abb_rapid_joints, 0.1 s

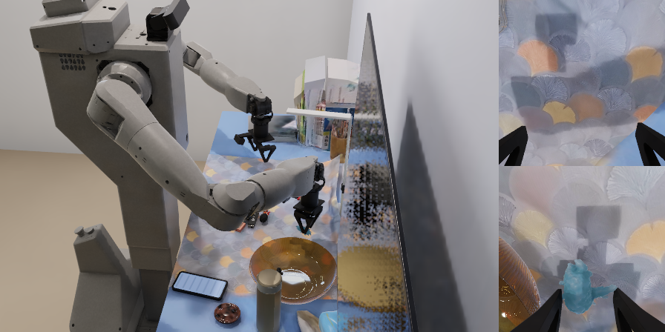R joints -62 -33 89 87 29 5 85, 559 -104 78, -3 -20 -98, 46 87 -19, 43. L joints 6 65 -34 -122 -38 -17 81, 375 289 105, 0 -1 -100, -48 88 -1, 89. Camera 497 -1544 1304, -7 82 -56, 100 9 0
T_ROB_R: MoveAbsJ [-62.4,-32.8,88.9,87.0,29.1,5.1,85.4], vmax, fine, tool0;
T_ROB_R: g_MoveTo 42.8;
T_ROB_L: MoveAbsJ [6.3,65.1,-34.2,-121.6,-38.1,-17.3,81.3], vmax, fine, tool0;
T_ROB_L: g_MoveTo 89.1;

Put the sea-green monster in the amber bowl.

T_ROB_R: MoveAbsJ [-65.1,-39.0,87.5,92.8,27.1,5.8,85.2], vmax, fine, tool0;
T_ROB_R: g_MoveTo 0.0;
